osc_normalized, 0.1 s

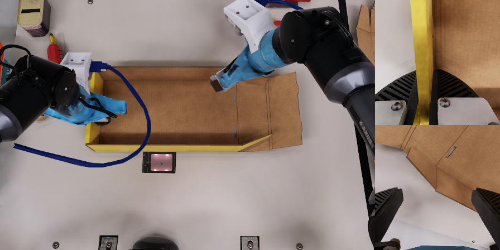R 411 -133 237, 27 21 -94, -59 81 1, 95. L 319 171 174, 8 -1 -100, 0 -100 1, 10. Camera 122 -29 834, 27 1 -96, 0 -100 -1

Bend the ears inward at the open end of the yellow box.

[-0.001, -0.003, -0.003, 0.000, 0.000, 0.000, -1.00, 0.000, 0.000, 0.000, 0.000, 0.000, 0.000, 1.00]
